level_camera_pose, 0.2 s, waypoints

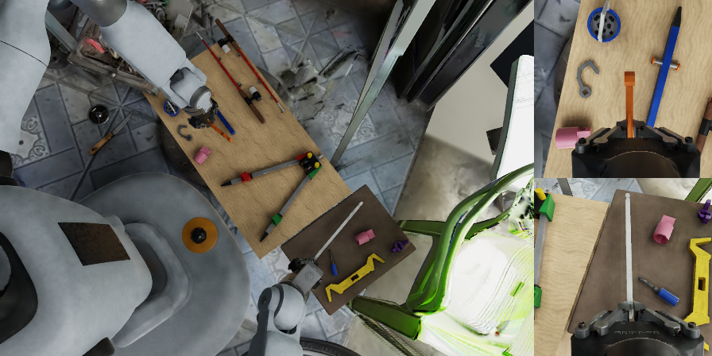R 136 1222 30, 33 87 36, 75 -1 -66, 7. L -161 1212 424, 8 100 4, 64 -8 77, 9. Camera 1424, 0 98 21, 100 0 0
R534805257533587536575499434007 L460803356508600504564492577009

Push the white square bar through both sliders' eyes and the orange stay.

R536805254523586545586503450000 L467802348511599507548488587000
